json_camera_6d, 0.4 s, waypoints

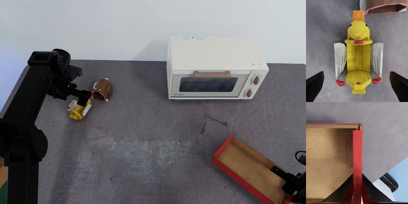R 401 285 630, -3 66 75, 72 54 -44, 8. L -308 -1 834, 3 48 87, 94 28 -19, 87. Camera 739, 1 -62 -79
{"right": {"position": [0.401, 0.285, 0.630], "rotation": [0.695, -0.528, 0.488, 0.718, 0.539, -0.440], "gripper": 0.008}, "left": {"position": [-0.308, -0.001, 0.834], "rotation": [0.341, -0.828, 0.445, 0.939, 0.284, -0.192], "gripper": 0.087}}

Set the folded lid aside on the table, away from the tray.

{"right": {"position": [0.471, 0.293, 0.624], "rotation": [0.819, -0.438, 0.371, 0.574, 0.644, -0.507], "gripper": 0.000}, "left": {"position": [-0.304, -0.003, 0.835], "rotation": [0.337, -0.835, 0.435, 0.940, 0.274, -0.202], "gripper": 0.088}}
